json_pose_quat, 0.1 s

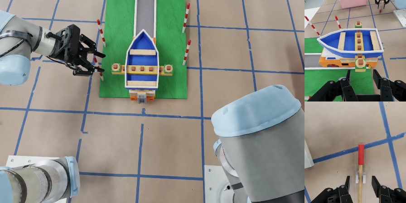R 223 -549 33, 0 0 -100, 96 -29 0, 50. L 422 145 214, 12 -70 -70, -99 -2 -14, 53. Camera -4 -44 900, 39 1 -92, 5 -100 1
{"right": {"position": [0.223, -0.549, 0.033], "rotation": [0.000, -0.804, -0.595, 0.000], "gripper": 0.050}, "left": {"position": [0.422, 0.145, 0.214], "rotation": [0.219, 0.639, -0.665, 0.318], "gripper": 0.053}}

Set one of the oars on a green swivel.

{"right": {"position": [0.222, -0.548, 0.026], "rotation": [0.002, -0.804, -0.595, -0.001]}, "left": {"position": [0.422, 0.145, 0.213]}}
